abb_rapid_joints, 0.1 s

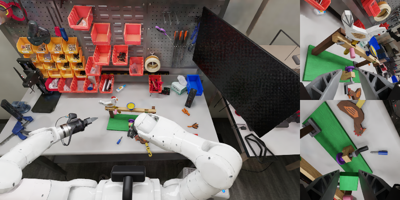R joints 81 -69 -48 -122 -36 -41 4, 378 2 204, 44 22 -87, -78 58 -25, 29. L joints -95 -51 130 -116 -151 16 -52, 417 253 211, 63 -68 -36, -19 -59 78, 25. Camera -81 -61 1046, 62 -2 -78, 0 -100 3
T_ROB_R: MoveAbsJ [80.9,-69.1,-48.4,-121.6,-36.3,-41.3,4.2], vmax, fine, tool0;
T_ROB_R: g_MoveTo 29.5;
T_ROB_L: MoveAbsJ [-94.9,-50.8,129.6,-116.4,-151.3,16.2,-51.8], vmax, fine, tool0;
T_ROB_L: g_MoveTo 25.3;

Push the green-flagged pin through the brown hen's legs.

T_ROB_R: g_MoveTo 0.0;
T_ROB_L: MoveAbsJ [-94.7,-45.8,128.7,-118.7,-150.5,14.9,-52.8], vmax, fine, tool0;
T_ROB_L: g_MoveTo 25.0;
